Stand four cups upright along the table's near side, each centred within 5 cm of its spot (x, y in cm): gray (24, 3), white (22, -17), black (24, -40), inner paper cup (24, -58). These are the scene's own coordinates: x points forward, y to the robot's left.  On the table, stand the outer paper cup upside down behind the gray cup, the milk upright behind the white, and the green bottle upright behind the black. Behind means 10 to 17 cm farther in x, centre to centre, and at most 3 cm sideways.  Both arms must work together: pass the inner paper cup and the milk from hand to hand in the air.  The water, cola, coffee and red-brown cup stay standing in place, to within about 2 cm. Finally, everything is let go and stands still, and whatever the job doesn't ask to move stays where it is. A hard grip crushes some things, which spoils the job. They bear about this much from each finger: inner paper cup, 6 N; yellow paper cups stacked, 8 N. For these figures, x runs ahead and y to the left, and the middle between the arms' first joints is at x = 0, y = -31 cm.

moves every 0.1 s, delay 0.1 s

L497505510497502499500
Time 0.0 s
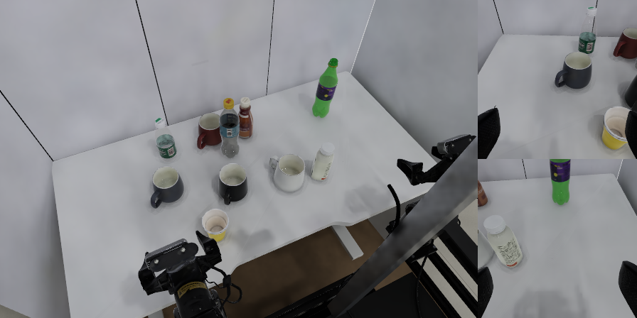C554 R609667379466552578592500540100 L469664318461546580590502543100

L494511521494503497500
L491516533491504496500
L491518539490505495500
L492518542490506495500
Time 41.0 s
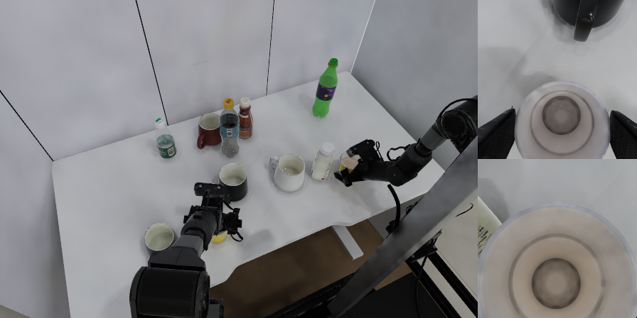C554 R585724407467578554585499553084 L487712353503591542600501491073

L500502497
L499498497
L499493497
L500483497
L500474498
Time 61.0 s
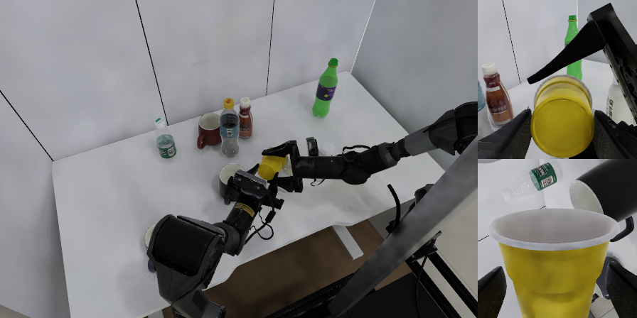C554 R520683383408532523520588456078 L521681375542512590590510457048

R524495493
R525497492
R517501494
R515502495
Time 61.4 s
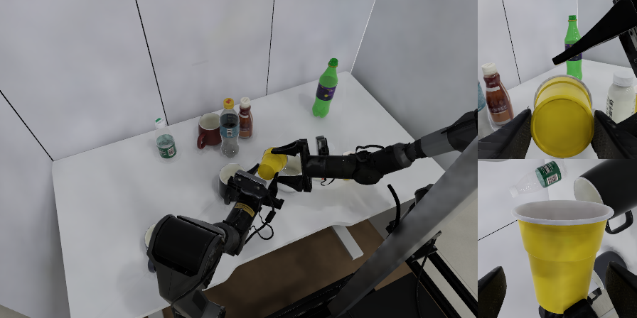C554 R525680382408531523519588457078 L521681375542512590590510457048

R514503495
R515503495
R513503495
R512503495
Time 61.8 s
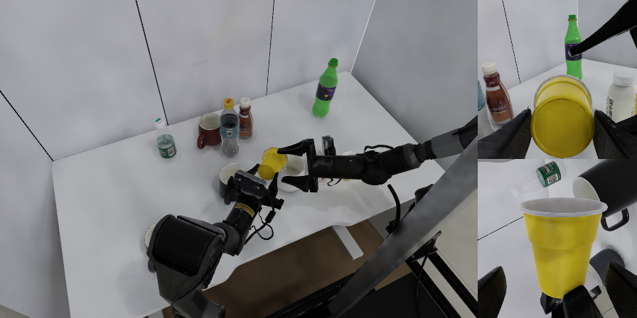C554 R529678381408531523519588457078 L521681375542512590590510457048

R512504496
R512504496
R511504497
R508505497
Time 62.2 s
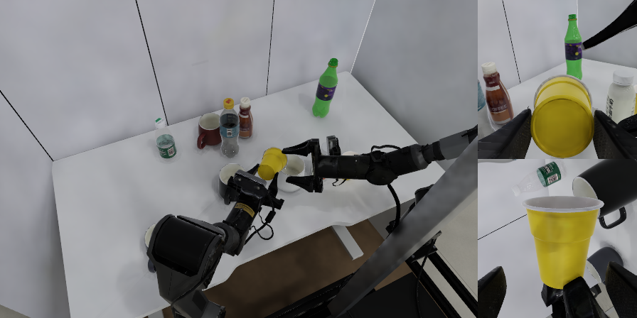C554 R531677380408531523519588457078 L521681375542512590590510457048

R506506498
R504506498
R504506498
R504506498
R504506498
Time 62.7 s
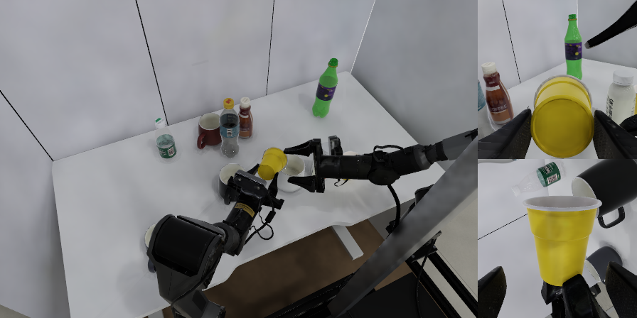C554 R532678380408532523520588456078 L521681375542512590590510457048

R503505498
R502503499
hold
hold
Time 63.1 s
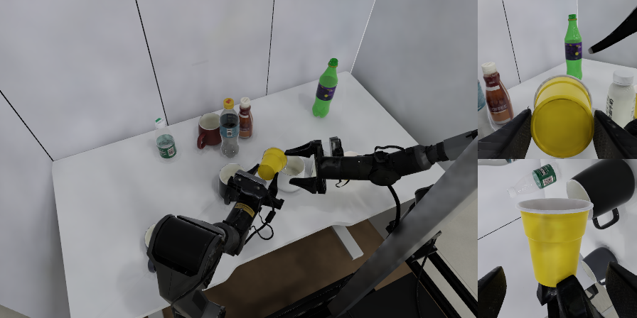C554 R533679379408533522521587456078 L521681375542512590590510457048

hold
hold
R500501500503499497500 L493496500497498501500
R500502500505498494500 L486493501494496501500
R500502500509496491500 L472493502491491502500
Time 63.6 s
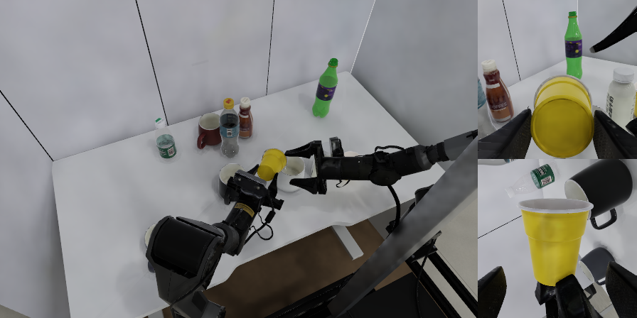C554 R533680379409536522525587458078 L520681375540517590590510458048

R499500502512495489500 L463493503489488502500
R498497502511495491500 L466494502490489501500
R498497502511494490500 L463498502489488501500
R498498502512493489500 L460500501488487501500
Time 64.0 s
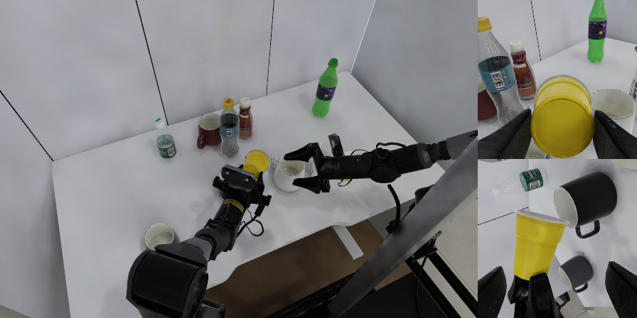C554 R534681379413545521538587469078 L508681375528530591594509468048

R497497502511494491500 L467499501491489500500
R498498503513493490500 L467501500490489500500
R498498503513492488500 L464502500489487500500
R498498502510493491500 L471500501491490500500
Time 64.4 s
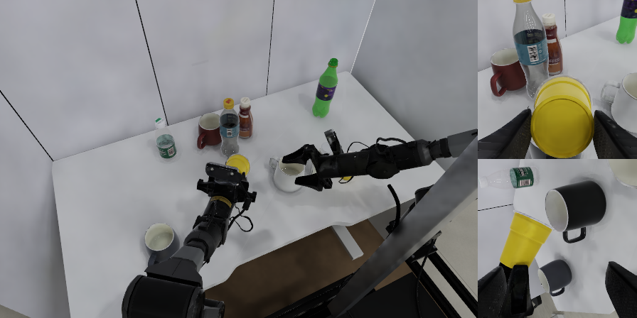C554 R533682379418553520551585485078 L496684375515543589598506481048

R499499503511492490493 L470502500490490500500
R499500503512491489493 L465504500488488500500
R498499503510493491500 L474502500491491500500
R498501504511491490500 L472503500490490500500
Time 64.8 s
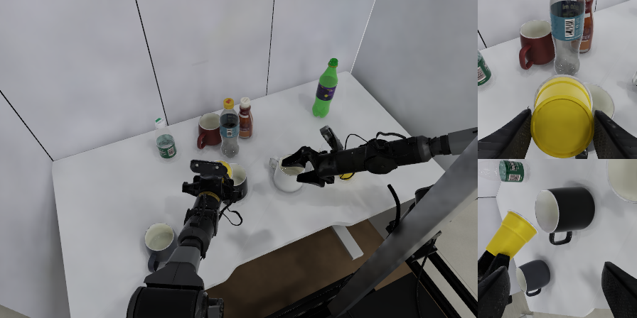C554 R534683379422560518561579499072 L485687374503555583600505493048

R499503504512490488500 L467506500488488499500
R499506505514487486493 L460509501485485498500
R500507505514486484493 L459513500483485498500
R499505504510490489500 L473509500488490498500
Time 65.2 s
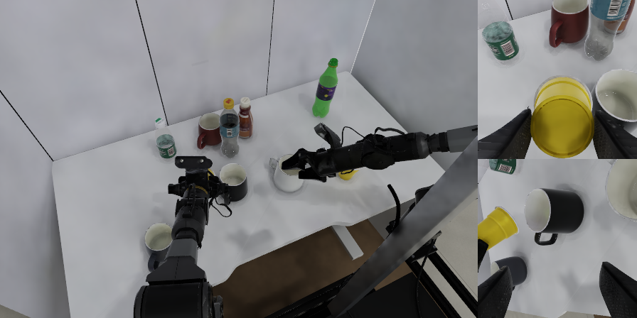C554 R534684379429568517570569518066 L474690374492568573600504507048

R499505504509491490495 L473510500488490497500
R499506506510489489495 L469511500487489497500
R498505505509490490500 L474509501490491497500
R499506505509489489500 L473510500490490497500
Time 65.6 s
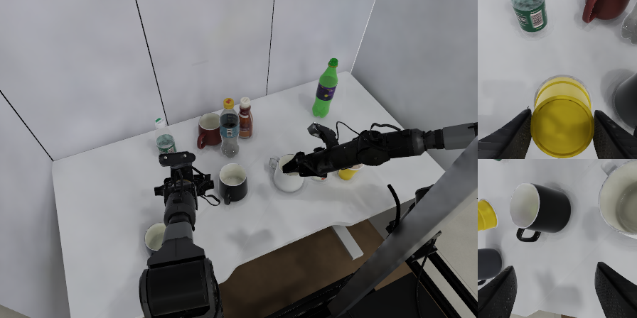C554 R535686380435574517575558533061 L464695373486578561598503518048

R499507506508489489500 L468512500489489496500
R499506506507490491500 L473509500490491496500
R499506506507489490492 L471511499490490496500
R499507506508488489492 L468513499489489495500
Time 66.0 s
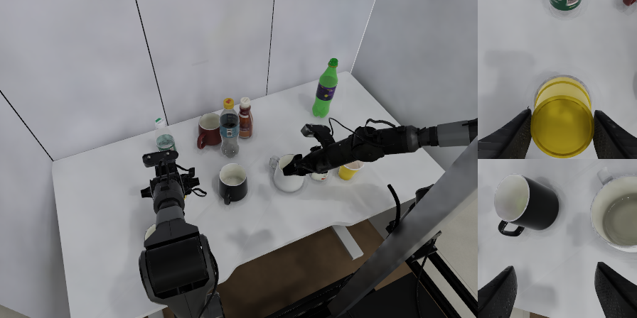C554 R535689381442580516576546546057 L455699373484585550596502528048

R499506505507490491500 L472511500491490496500
R500507506507489490500 L470512498490489495500
R500507508507488489500 L467514497489488494500
R499506508506489490500 L471512497491489495500
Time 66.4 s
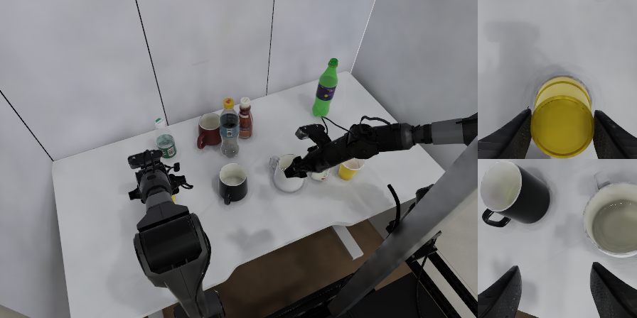C554 R536691382449585515574534558054 L444704372483592536592501539048

R500507508506488490492 L474515496491490495500
R500508507506488490492 L479515497491492495500
R500507507506488491500 L482515497491493495500
R499505505504492494500 L488509498494495496500
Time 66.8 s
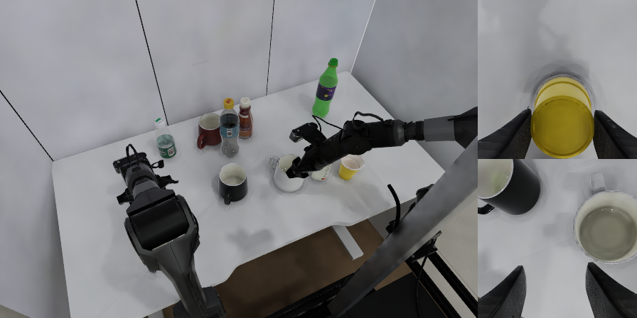C554 R537694383457589515568521570046 L436711370487596524588500548048

R499506507504489492500 L494509499498497498500
R499508508505486490500 L497509500
R499507507504488492500 L498507501
R499507506504488492500 L499506501
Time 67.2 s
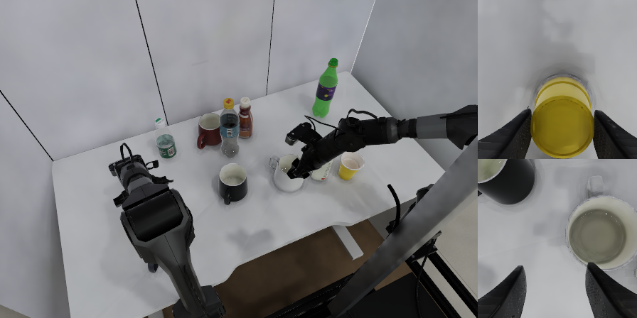C554 R538697385463592514560512579046 L435712370487596523587500549048

R498507506503488492500 L500506500
R498507506503487492500 L501506499
R498508505503486492500 L501506499499499500522
R497509504503485492500 L501506499499499500522
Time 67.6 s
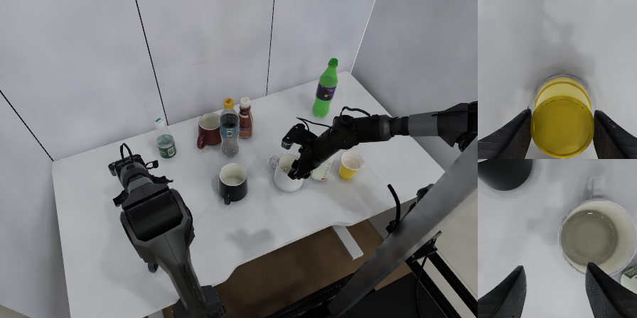C554 R539699386469594513550505587046 L435713370487597522587500550057

R496508503503486492500 L500503499500499500512
R496505502501491495500 L499497501
R497502502500495498500 L499496502
R497501502 L499496502
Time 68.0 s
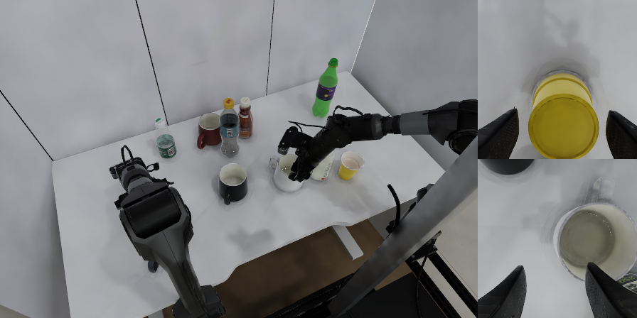C554 R539701386474596512539500592046 L435715370487597521586500551069

R496500501 L499496501
R496500501 L499497501
R496500501 L499497501
R497501500 L499497501
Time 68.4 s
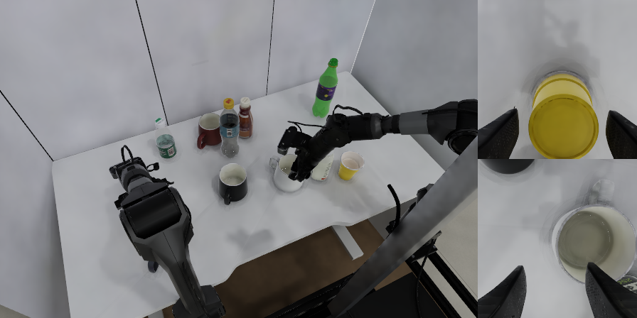C554 R539701386473596511538500592046 L435714370487597522586500551069

L500498501
hold
hold
hold
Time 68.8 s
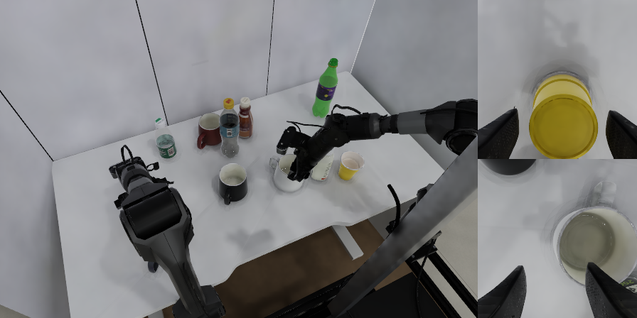C554 R538702386474596511538500592046 L435714370487597522586500551069

hold
R499504501
R497509502
R494519504
R491526506501501500500
R490530506
R492530505
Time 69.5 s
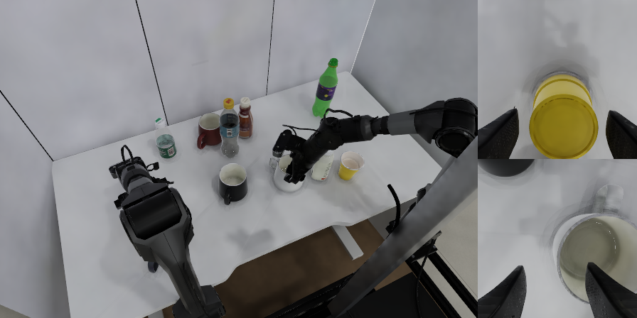C554 R535708388474596511539500592046 L435714370487597522586500551069

R495524503
R498514502501500501460
R501507501501500501460
R502503501501500500470
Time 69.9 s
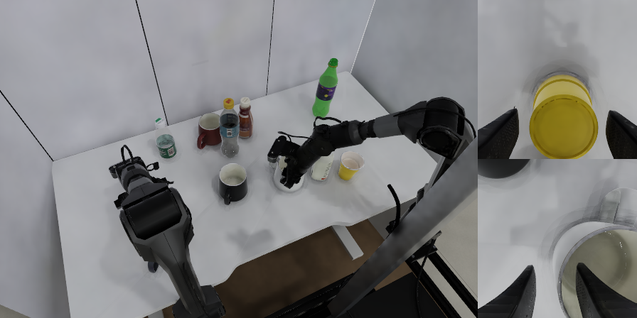C554 R533713389473596511539500592011 L435714370487597522586500551069

R502503500500500500490
R503503500500500499494
R503503500500500499494
R503503500500500499494
R503498500
R502494500
R502484499
R503474499
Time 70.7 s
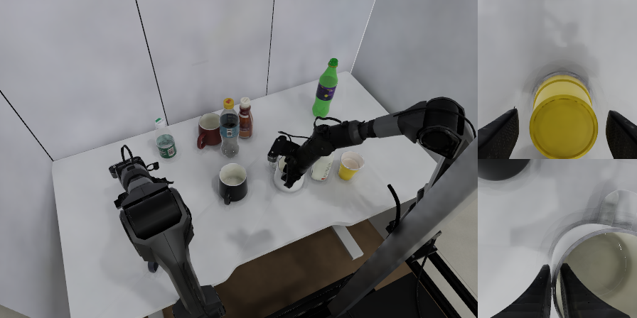C554 R535713388475596510539500592007 L435714370487597522586500551069

R501474500
R495476502502500503494
R490479505503500506494
R489481505503500506494
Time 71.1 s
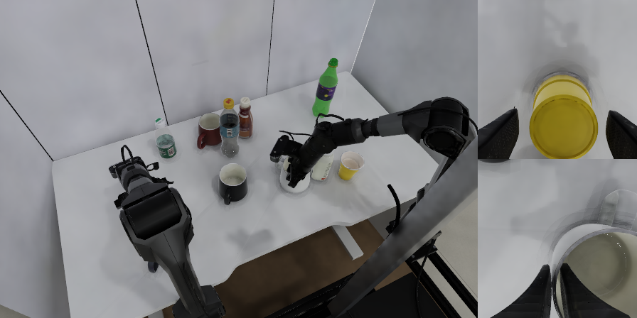C554 R537712387479597509540500592007 L435714370487597522586500551069

R490482505503500506494
R490482505503500506494
R491485504503500505494
R493490503502500503494
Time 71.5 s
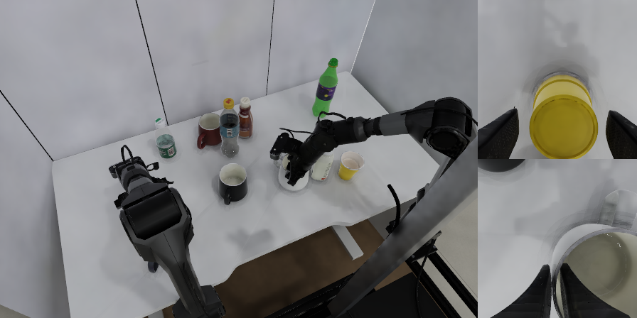C554 R535708388476596510539500592007 L435714370487597522586500551069

R496495501
R499498501
hold
hold
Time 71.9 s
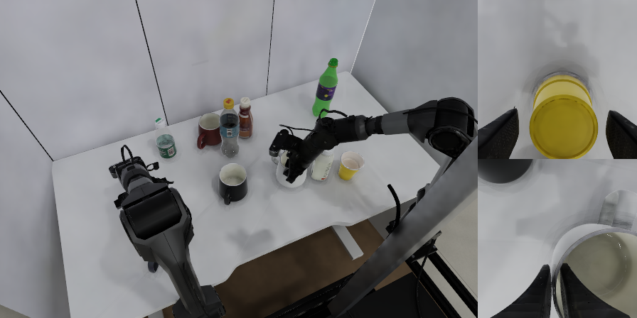C554 R534707389474596511540500592007 L435714370487597522586500551069

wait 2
R498496490500497500494
R495491481500494500494
R492493469500490500494
R490497460499487499494
R489501456499486499494
